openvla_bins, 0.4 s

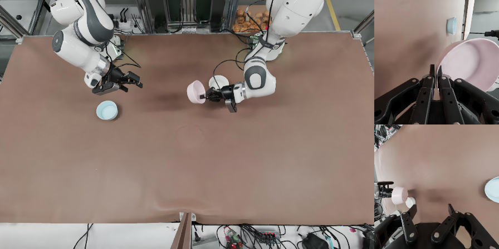R -251 -173 897, 48 29 83, -88 15 45, 87. L 82 -147 1001, -91 10 41, -42 -32 -85, 5. Camera 1036, -3 -33 -94

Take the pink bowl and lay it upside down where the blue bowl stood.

171 125 127 128 137 126 253 85 130 129 127 121 131 0
